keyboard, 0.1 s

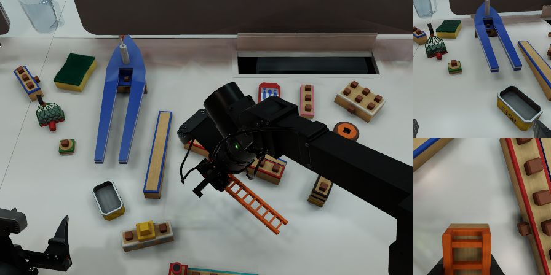R 20 639 364, -26 94 22, 66 1 75, 31. L -279 597 251, 14 28 95, 99 0 -14, 89. Camera 719, 0 82 57, 100 0 0

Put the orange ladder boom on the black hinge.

R> d11 r4 e4 x31
